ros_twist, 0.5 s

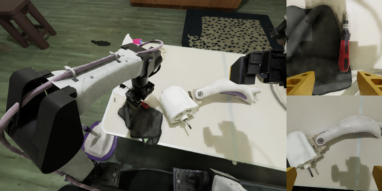R 275 -261 316, 48 -2 -88, -2 -100 1, 94. L 292 47 89, -4 3 -100, 84 -55 -5, 51. Camera 68 3 573, 45 6 -89, 9 -100 -2

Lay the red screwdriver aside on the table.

right_twist: {linear: {x: 0.000, y: 0.000, z: 0.000}, angular: {x: 0.00, y: 0.00, z: 0.00}}
right_gripper: {position: 0.094}
left_twist: {linear: {x: 0.000, y: 0.002, z: 0.000}, angular: {x: -0.01, y: -0.01, z: 0.00}}
left_gripper: {position: 0.050}
